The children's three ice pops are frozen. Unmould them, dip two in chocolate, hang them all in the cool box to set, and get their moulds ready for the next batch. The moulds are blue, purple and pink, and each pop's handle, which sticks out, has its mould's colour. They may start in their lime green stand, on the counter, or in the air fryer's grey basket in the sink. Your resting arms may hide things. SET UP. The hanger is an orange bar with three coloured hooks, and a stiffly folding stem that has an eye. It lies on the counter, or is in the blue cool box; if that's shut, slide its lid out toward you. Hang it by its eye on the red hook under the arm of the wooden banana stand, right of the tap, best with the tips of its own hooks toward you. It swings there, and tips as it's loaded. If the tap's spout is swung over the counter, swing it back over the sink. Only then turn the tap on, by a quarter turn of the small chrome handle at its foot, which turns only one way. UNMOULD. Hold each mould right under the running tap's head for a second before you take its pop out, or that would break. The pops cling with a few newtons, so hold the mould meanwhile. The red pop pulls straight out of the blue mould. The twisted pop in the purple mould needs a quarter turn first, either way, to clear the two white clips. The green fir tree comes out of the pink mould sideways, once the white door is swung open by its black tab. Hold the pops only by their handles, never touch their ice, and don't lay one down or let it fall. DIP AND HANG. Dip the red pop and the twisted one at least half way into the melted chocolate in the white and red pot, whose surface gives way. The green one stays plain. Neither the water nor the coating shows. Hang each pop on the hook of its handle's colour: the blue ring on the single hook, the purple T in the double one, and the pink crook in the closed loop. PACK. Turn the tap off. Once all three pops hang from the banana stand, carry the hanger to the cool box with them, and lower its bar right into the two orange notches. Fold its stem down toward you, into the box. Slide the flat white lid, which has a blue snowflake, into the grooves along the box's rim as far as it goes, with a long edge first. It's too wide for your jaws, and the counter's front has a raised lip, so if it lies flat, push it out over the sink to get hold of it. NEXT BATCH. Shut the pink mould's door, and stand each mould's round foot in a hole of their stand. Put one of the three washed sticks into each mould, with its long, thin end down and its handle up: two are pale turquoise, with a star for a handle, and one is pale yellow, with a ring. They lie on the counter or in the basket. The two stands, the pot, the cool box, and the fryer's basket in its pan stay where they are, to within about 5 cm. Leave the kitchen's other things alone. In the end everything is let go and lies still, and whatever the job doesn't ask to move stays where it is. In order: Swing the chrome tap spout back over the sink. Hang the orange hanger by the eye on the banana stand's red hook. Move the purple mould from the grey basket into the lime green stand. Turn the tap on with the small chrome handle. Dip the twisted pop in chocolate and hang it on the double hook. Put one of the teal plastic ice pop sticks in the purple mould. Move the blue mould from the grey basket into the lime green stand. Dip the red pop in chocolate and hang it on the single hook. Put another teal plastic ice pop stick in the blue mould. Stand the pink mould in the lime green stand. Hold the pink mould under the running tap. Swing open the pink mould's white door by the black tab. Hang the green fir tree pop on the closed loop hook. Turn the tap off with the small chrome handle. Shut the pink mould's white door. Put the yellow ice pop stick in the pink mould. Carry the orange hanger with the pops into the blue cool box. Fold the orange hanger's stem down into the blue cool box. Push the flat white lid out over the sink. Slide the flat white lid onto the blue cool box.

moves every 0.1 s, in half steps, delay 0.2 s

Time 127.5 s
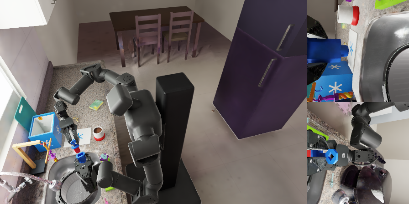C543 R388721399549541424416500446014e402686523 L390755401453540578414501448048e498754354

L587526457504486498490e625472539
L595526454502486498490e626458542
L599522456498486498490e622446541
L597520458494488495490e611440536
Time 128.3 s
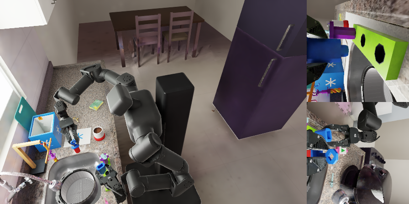C543 R388721399549541424416500446014e402686523 L420761386442539571423500437048e538741367

hold
hold
hold
hold
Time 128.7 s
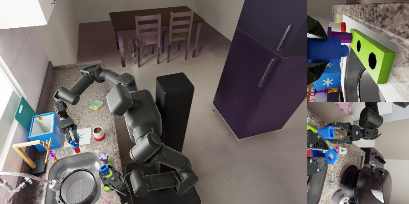C543 R388721399549541424416500446014e402686523 L426762384441542569424501435048e543737369

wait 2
L499508508
L499514514
L500518516502500500490
L501518514
L501518512
L499516512
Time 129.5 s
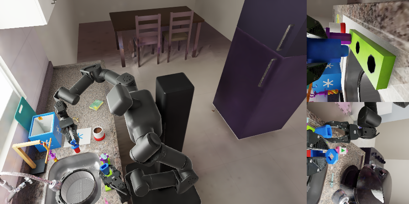C543 R388721399549541424416500446014e402686523 L425763386441541570424500435048e544736370

L499514510502500502490
L499512510
L501512508
L500510504e503496490
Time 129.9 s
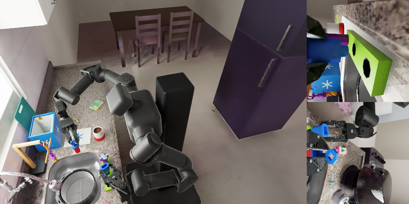C543 R388721399549541424416500446014e402686523 L425766389441540570424500435048e544736371

L500512500e503498490
L502512502
L502512502
L502510500
